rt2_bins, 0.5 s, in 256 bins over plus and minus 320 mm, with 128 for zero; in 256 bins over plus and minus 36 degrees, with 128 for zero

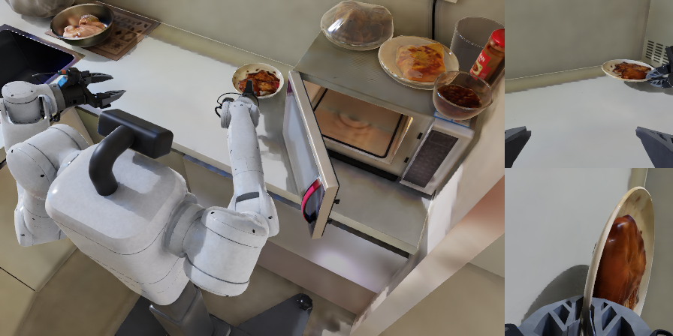R 636 85 53, 82 28 -51, 48 16 86, 5. L 357 411 191, 89 -35 -28, -37 -93 -1, 79. Camera -205 -362 951, 52 28 -81, 47 -88 0

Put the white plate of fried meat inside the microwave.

0 103 116 131 128 117 162 255 128 128 128 128 128 128 0
